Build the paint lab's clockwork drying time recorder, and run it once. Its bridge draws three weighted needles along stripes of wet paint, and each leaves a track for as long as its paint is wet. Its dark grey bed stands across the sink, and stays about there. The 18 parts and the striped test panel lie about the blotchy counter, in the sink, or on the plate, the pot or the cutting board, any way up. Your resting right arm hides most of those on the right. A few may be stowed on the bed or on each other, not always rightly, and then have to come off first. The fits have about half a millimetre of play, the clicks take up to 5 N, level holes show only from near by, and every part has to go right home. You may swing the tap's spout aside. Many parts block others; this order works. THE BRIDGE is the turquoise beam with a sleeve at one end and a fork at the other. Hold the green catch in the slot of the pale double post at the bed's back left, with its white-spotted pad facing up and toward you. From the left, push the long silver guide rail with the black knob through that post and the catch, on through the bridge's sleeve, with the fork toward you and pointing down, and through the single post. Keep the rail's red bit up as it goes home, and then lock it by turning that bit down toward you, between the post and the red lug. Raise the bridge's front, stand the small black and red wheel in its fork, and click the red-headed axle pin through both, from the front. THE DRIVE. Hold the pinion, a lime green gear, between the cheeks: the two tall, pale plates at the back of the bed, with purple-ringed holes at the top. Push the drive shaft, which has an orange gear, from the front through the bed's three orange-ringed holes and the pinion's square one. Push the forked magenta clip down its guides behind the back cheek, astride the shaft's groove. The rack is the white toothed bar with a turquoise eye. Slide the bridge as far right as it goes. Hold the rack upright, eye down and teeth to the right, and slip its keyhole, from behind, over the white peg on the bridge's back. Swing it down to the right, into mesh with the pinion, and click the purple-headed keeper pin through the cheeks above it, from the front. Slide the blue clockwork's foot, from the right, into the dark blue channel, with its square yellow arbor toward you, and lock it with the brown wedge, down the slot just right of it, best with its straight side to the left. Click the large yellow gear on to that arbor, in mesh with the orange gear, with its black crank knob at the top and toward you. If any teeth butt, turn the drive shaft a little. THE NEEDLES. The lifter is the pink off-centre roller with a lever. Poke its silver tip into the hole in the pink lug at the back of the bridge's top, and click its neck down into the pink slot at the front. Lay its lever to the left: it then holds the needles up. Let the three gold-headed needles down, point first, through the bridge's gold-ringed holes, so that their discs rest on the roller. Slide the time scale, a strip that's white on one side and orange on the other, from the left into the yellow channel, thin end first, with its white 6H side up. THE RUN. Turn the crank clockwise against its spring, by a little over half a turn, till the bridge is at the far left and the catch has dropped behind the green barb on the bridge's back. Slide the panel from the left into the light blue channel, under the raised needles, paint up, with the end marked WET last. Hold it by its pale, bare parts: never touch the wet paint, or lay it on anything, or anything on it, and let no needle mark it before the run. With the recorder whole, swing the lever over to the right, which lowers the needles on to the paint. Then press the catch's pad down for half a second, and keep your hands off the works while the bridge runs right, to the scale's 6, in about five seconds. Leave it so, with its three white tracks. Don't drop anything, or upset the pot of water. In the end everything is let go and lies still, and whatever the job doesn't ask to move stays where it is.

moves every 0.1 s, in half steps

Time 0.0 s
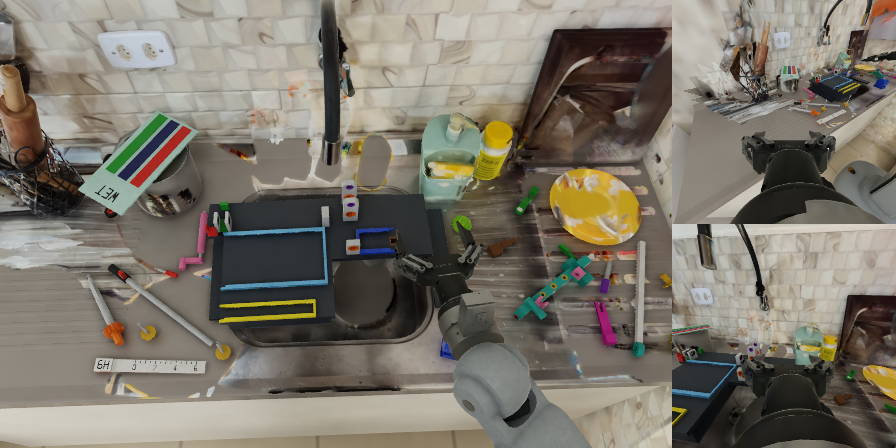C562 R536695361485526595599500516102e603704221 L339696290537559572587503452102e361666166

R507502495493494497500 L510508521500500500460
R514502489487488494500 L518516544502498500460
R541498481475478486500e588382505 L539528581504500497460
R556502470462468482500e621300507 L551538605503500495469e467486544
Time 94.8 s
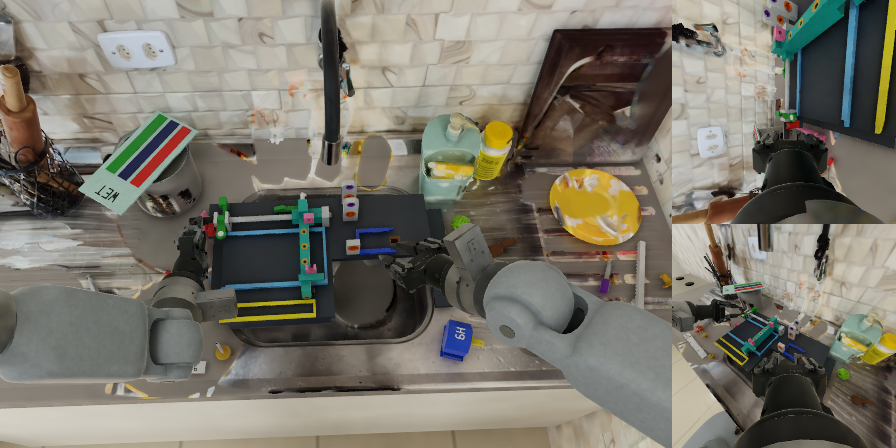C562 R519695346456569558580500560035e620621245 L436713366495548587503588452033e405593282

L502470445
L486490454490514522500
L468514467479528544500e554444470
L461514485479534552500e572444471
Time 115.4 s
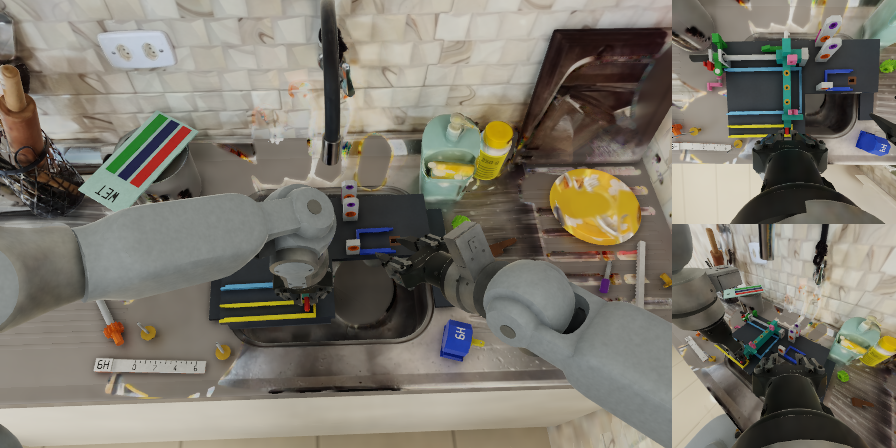C562 R518690347455566560581501559043e620620245 L486714329500600505600500505015e415595287

R467404510520508513500e499478484 L495448493500490500500
R459384511525508516500e495470485 L487462486504468497500
R459386509525506514500 L480482477504450497500
R459388509523508514500 L469500465502440498500
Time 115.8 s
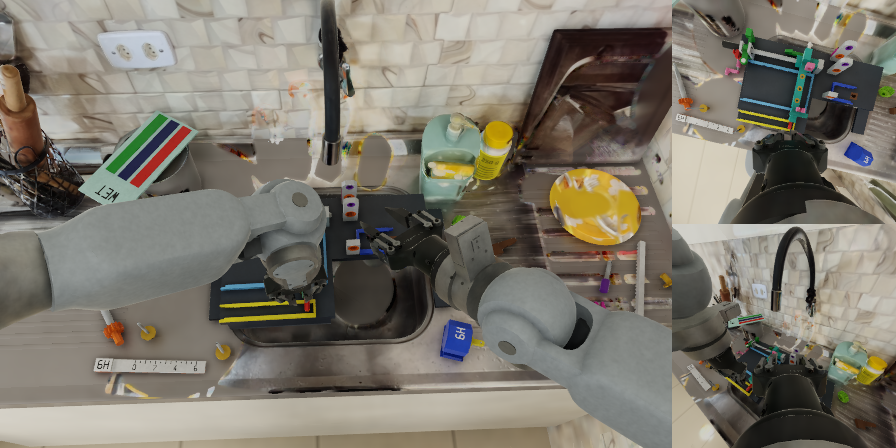C562 R510668350454550573585501553044e619616242 L483707326500600507595498532015e411590282

R455384510525508514500 L465506465504434497500e459498485
R457388508525506514500 L465506465504434497500e455504488
R459392507523506514500 L471506460501436496500
R470422505516504509500 L471504464503436495500
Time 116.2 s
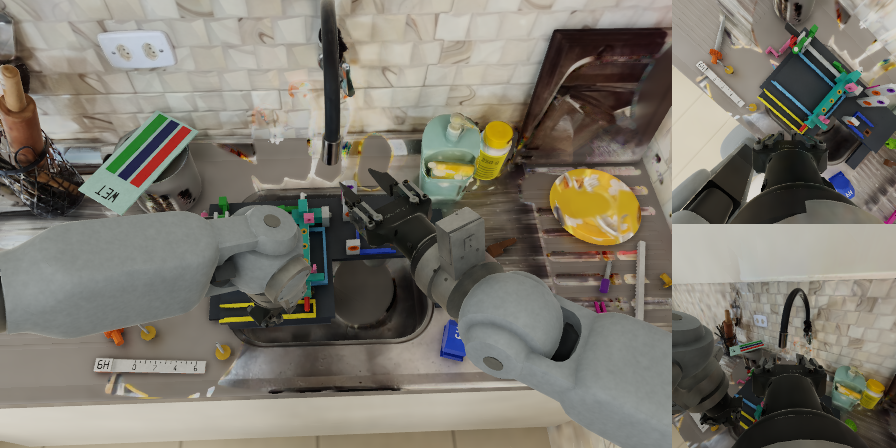C562 R503646352454533582587502548044e617611244 L476708321499600510567494574015e403589279

R478448502511502506500 L468504469503434495500
R490476500505500503500 L468504469503434495500
R495492497 L469504471505434495500
L470504469505434493500e533426443
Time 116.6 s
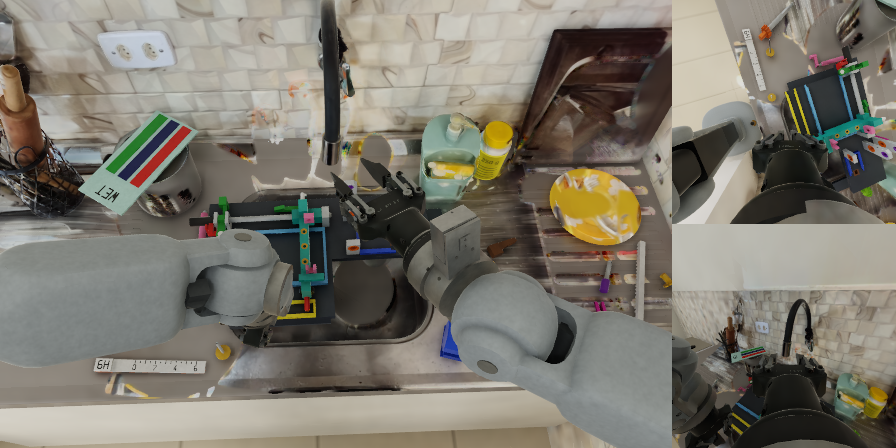C562 R501642352453530583587502549044e616610245 L471709315499599511522489597015e398587274

L461502474505434495500
L454502482508432497500
L454504480506434497500e537446447
L458504479505434495500e541450446
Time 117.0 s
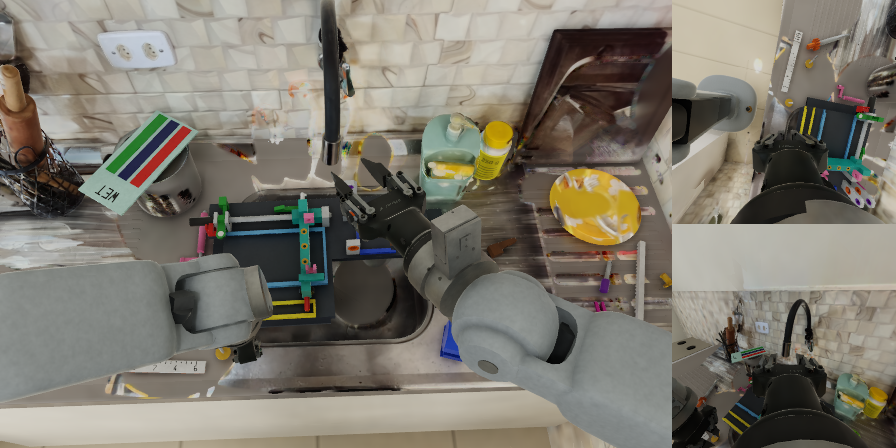C562 R501642352453529583587502548044e616610245 L464709311498599514471486595015e406573262

L458502483507434495500
L458502481507434495500
L460502481507434493500
L459502485507434493500
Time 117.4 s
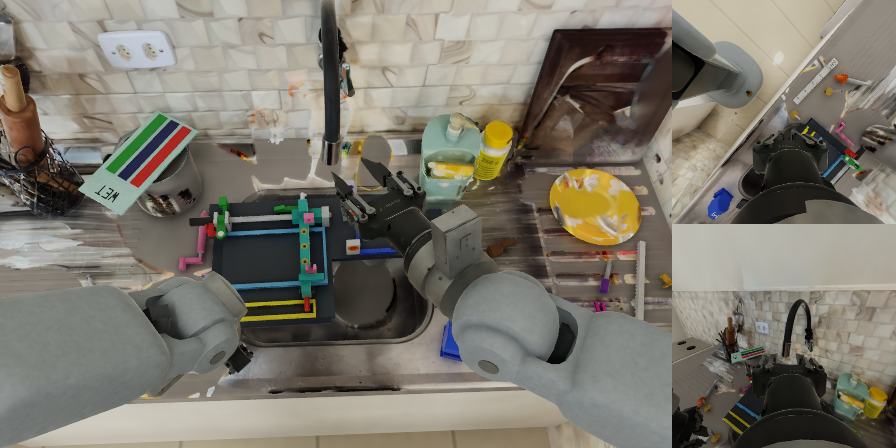C562 R501642352453529583587502548044e616610244 L456709307497598517428486568015e412567253

L459502485507434493500
L459502487506434491500e488492478
L459502487506434491500e467502487
L463502484506432489500
